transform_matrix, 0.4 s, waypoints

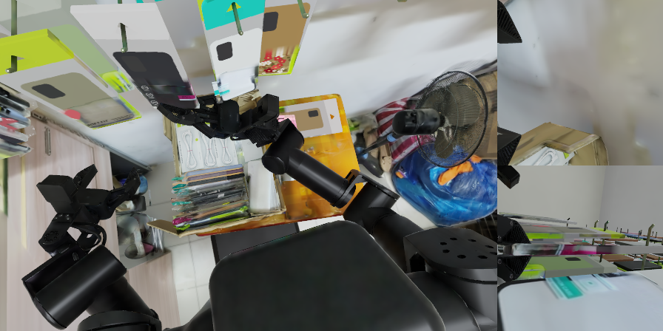R 417 143 371, 17 81 56, 98 -21 1, 10. L 373 347 179, 79 -18 -59, -25 -97 -3, 103. Camera 164 23 813, 21 -4 -98, -20 -98 0
right matrix: -0.123 0.977 0.172 0.417 -0.544 -0.212 0.812 0.143 0.830 0.006 0.557 0.371; gripper: 0.010
left matrix: 0.564 -0.248 0.788 0.373 -0.173 -0.968 -0.180 0.347 0.808 -0.035 -0.588 0.179; gripper: 0.103

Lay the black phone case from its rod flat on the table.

right matrix: -0.118 0.978 0.174 0.401 -0.542 -0.211 0.813 0.141 0.832 0.001 0.555 0.381; gripper: 0.000
